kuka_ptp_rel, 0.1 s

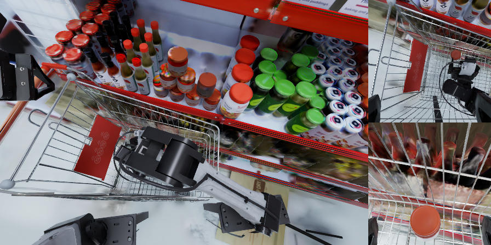R joints 60 155 78 16 53 52, 341 98 -147, 84 -15 -53, -14 -99 6, 91. L joints 11 76 99 -83 6 12, 276 264 319, 49 -1 -87, -5 -100 -1, 87. Camera 56 6 562, 44 -10 -89, -11 -99 5

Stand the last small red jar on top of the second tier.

R: PTP_REL {A1 0.14, A2 3.22, A3 2.52, A4 1.65, A5 0.14, A6 -0.77}
R: GRIP(91.8)
L: GRIP(86.5)
